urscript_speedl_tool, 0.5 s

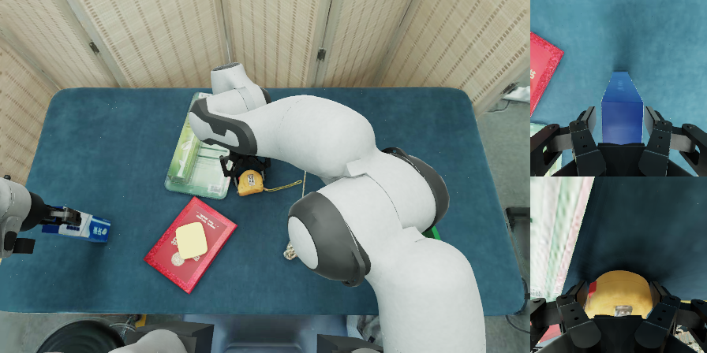R -53 854 338, 13 85 -52, 97 0 24, 69. L -456 678 172, -2 100 10, -100 -2 0, 56. Camera 870, -1 93 38, 100 1 0

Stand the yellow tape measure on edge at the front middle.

speedl(in_tool([-0.001, -0.001, 0.001, 0.00, 0.00, 0.00]), a=5) # right
rq_move(167) # right
speedl(in_tool([0.000, -0.002, 0.002, 0.00, -0.01, 0.00]), a=5) # left
rq_move(1) # left
